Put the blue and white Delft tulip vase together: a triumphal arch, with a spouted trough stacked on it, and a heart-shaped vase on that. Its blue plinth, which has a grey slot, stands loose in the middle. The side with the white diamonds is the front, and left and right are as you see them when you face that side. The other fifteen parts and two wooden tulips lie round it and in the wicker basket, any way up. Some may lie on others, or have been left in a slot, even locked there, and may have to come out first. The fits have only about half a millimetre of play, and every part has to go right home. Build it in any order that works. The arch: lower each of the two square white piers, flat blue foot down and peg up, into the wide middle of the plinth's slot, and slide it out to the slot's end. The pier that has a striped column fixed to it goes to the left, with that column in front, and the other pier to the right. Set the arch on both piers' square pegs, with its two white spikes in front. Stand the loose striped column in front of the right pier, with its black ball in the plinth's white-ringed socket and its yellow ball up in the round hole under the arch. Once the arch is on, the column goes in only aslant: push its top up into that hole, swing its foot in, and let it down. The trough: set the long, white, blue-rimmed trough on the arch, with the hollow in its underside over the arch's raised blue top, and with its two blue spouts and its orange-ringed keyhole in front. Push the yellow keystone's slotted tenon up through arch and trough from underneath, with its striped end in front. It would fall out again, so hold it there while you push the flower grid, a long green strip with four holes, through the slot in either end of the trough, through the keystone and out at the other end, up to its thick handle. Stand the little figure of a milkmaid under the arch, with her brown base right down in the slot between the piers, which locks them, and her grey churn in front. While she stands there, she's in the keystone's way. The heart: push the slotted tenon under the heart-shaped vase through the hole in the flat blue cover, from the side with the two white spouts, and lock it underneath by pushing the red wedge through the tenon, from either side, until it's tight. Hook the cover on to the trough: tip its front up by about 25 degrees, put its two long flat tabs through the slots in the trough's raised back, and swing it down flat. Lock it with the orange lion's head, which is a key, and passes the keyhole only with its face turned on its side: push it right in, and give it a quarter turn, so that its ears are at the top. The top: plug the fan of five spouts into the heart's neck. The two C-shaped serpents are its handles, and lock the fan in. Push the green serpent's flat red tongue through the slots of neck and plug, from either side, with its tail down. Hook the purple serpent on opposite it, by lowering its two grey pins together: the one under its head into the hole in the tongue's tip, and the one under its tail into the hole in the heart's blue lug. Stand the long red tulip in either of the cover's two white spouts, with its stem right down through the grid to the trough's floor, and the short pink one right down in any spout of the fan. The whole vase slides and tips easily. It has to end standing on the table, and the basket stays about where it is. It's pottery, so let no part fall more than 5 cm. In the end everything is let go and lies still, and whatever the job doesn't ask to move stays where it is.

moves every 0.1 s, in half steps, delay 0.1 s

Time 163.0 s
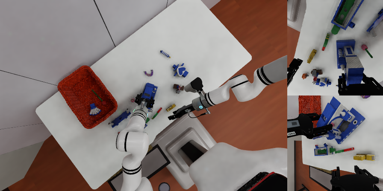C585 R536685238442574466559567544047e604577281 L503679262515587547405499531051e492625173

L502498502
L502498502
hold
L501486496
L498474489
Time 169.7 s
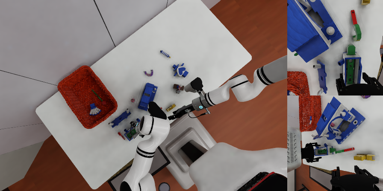C585 R535685237442574466559567544047e604577281 L490694219480597484566501425061e494620182

L497528493
L499524494
L499516494500500498500
L499514496e491496494
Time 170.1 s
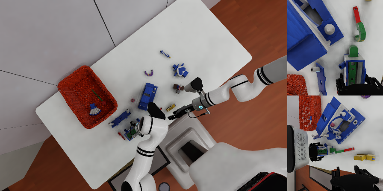C585 R535685237442574466559567544047e604577281 L489699218480597484566501425061e494622181

L497514495e492496497
L492512497
L495514495
L497514495
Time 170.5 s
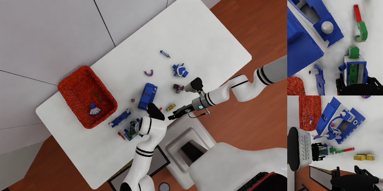C585 R535685237442574466559567544047e604577281 L489701218481597484566501425061e493622181

L499508496
L500504498
hold
hold
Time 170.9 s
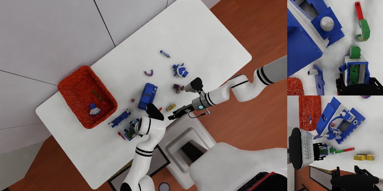C585 R535685237442574466559567544047e604577281 L488703217481597484566501425061e493622180

L500500498498500500460
L500500498498500500460
L502500500500500500460
L502500500500500498460
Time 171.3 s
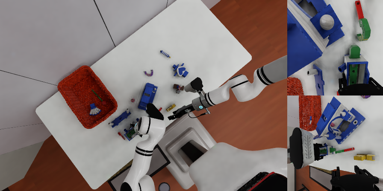C585 R535685237442574466559567544047e604577281 L488703217481597483566500425046e493622181

L502500500500500498460
L500500500500500500460
L500484500
L500466500
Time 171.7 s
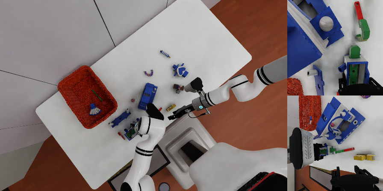C585 R535685237442574466559567544047e604577281 L489702217481597483566499425046e493621181

L498446502
L498434502
L496458501
L496486501
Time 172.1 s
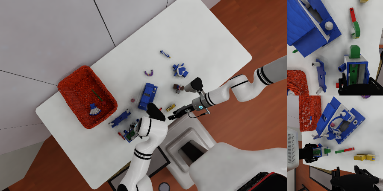C585 R535685237442574466559567544047e604577281 L489692217481597483566500425046e491619182

hold
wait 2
L502480511501516496490
L506460521501532492490
L505450527501536492490
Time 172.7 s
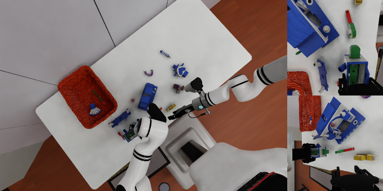C585 R535685237442574466559567544047e604577281 L489689218482597484559498419046e490617182

L504450525501536494490
L505448527501536494490
L505448527499538492490
L505452527501538492490e481452515
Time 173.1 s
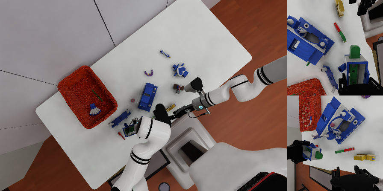C585 R535685237442574466559567544047e604577281 L491679223484598489534495406046e487611185

L503456527501536494490e481452513
L501460529503536494490
L505466529503534494490
L506472525503536496490
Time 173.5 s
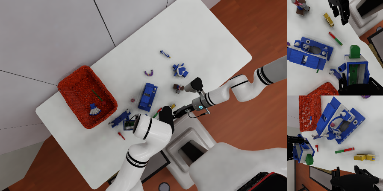C585 R535685237442574466559567544047e604577281 L492671228487599494506494400046e484603187

L507476528503536496490
L507480528503536494490e493470507
L507484528503536494490e493470505
L503484527503536496490
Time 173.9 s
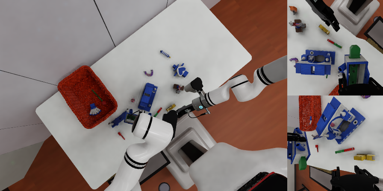C585 R535685237442574466559567544047e604577281 L494666234490599498477496403046e483598189

L505486527503536496490
L508488526505536497490
L508490526505536497490
L508492526505536497490
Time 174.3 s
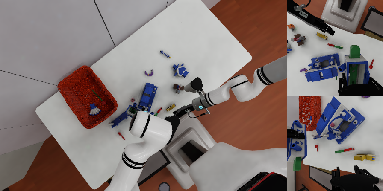C585 R535685237442574466559567544047e604577281 L496663240493600503447499415046e483594190

L506494525504536499490
L506496525504536499490
L507498528504536499490
L508498526504536499490
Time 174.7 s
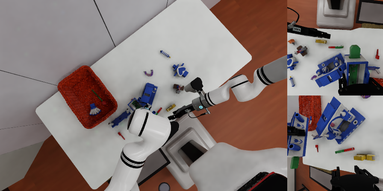C585 R535685237442574466559567544047e604577281 L497663244496600507428502431046e483593190

L510500526506536499490
L508500526506536499490
L508500526506536499490
L508500526506536501490e507510505
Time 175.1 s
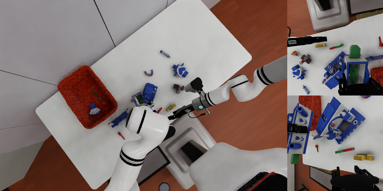C585 R535685237442574466559567544047e604577281 L499663249499599512411505454046e483592191

L508500526506536501490e509510506
L510504522506534501490
L510500524506534501490
L510500526508536501490
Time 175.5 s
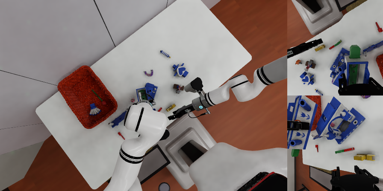C585 R535685237442574466559567544047e604577281 L500662254502599516402505481046e484593192

L511500526508536501490
L510502524508536503490
L510502526508536503490
L511502526508536501490
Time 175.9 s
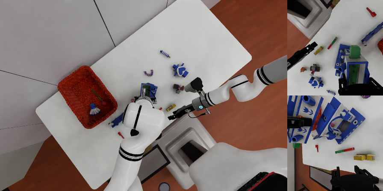C585 R535685237442574466559567544047e604577281 L502662260504598521400503509046e485593192

L511502526508536501490
L507512516504520501490
L505518507e508520501
L504518503500502500490e506520499
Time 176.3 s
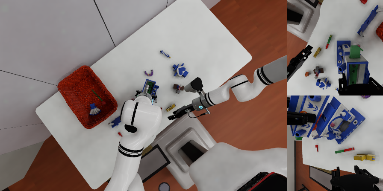C585 R535685237442574466559567544047e604577281 L503663264508597524404501529046e486593193

L502520498500504500490
L500518500
L500518500
L502518500500502500490
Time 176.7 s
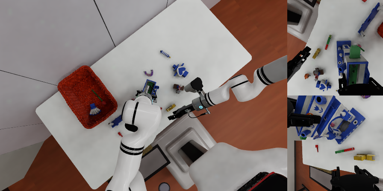C585 R535685237442574466559567544047e604577281 L504667264508597524405500530046e487596193

L500512500
L500504500
hold
hold
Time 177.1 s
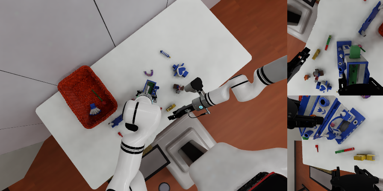C585 R535685237442574466559567544047e604577281 L504668264508597524405500531046e487597193

L500504502
L499508504502496500490
L500512502
L502516500
L502510500
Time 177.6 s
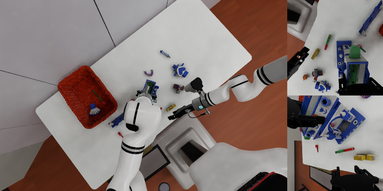C585 R535685237442574466559567544047e604577281 L504670264507597525405500530046e487598193

L502512500
L500514500
L500512500
L500506500
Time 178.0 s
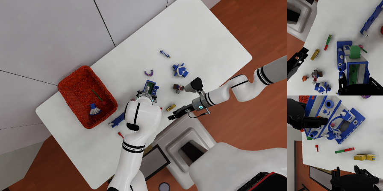C585 R535685237442574466559567544047e604577281 L504672264507597525405500530046e487599192

hold
hold
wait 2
L500502500500500500517
L500502500500500500517
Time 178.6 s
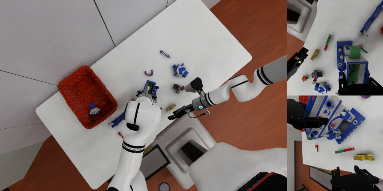C585 R535685237442574466559567544047e604577281 L504672264507597525405500530046e487599192

L500502500500500500514
hold
hold
hold
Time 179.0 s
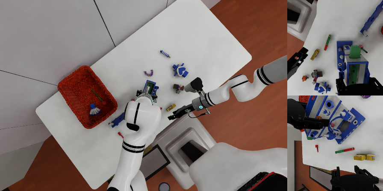C585 R535685237442574466559567544047e604577281 L504672264508597525405500530061e487599192

hold
L499484496
L497468491
L494434489
L494410489
L494440497
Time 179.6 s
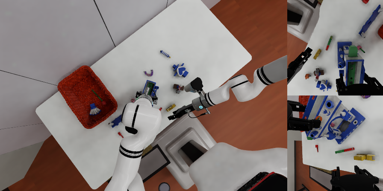C585 R535685237442574466559567544047e604577281 L504664262508597524404501529061e485596192

L496480501
L500496498
L500496500
hold
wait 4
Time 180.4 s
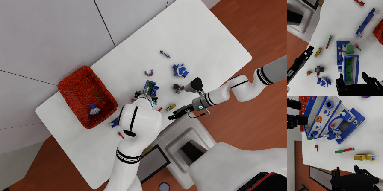C585 R535685237442574466559567544047e604577281 L503659262508597525404500530061e484593192

hold
hold
R505500507510486502485
R508498512519474506485
R505494515525470511491
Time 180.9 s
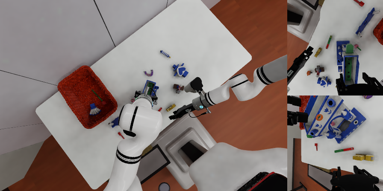C585 R536685238444575465555566551038e603575281 L503658262507597525405500530061e484592192

R507496518523470508500
R509498518523472506500
R503494517525470511500
R509498518521472508500
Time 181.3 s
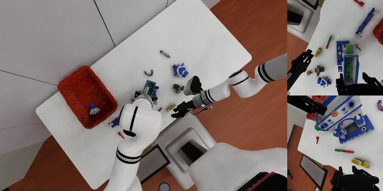C585 R538684241446577466537558573033e601572280 L503658262507597525405500530061e484592192

R509500518521470508500
R505496517523468508500
R507498518523470508500
R507500519521470508500
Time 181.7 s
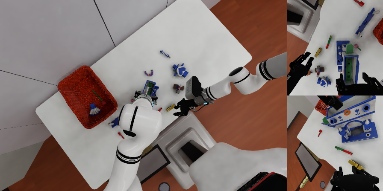C585 R540684244450580466516547587033e600569279 L503658262507597525405500530061e484592192

R509502520521470508500
R507504516521468508500
R507506516519470507500
R507508516521468508500
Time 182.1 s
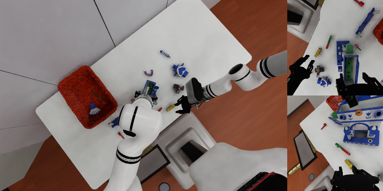C585 R542685248453582468490531595033e599567279 L503658262507597525405500530061e484592192

R508512512519468507500
R510518514519468506500
R510522514519468506500
R508524512517470507500
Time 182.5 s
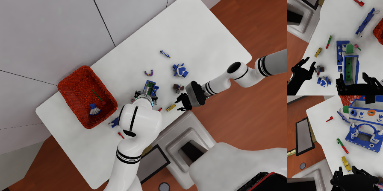C585 R544688251456584469468518593033e598568279 L503658262507597525405500530061e484592192

R508524510513476504500
R507520505509482504500
R504510503506490503500
R504508503504492501500
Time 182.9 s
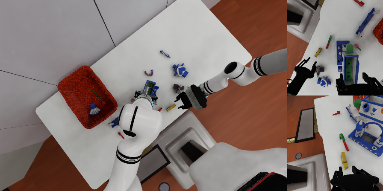C585 R545692253458585470453507588033e597571279 L503658262507597525405500530061e484592192

R501510504506488501500
R503514505508486503500
R504514503508486503500
R505514505506488501500
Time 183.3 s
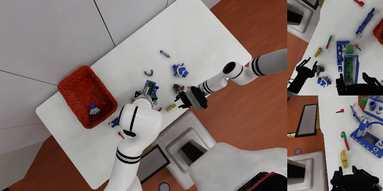C585 R546695254459586471445502583033e597572279 L503658262507597525405500530061e484592192

R502508502504492501500
hold
hold
hold
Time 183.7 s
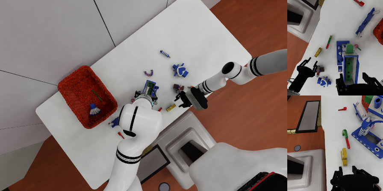C585 R546696254460587471442500581033e596574278 L503658262507597525405500530061e484592192

hold
R493512493
R488522490500498500500
R490522490
R493518493
R493516495
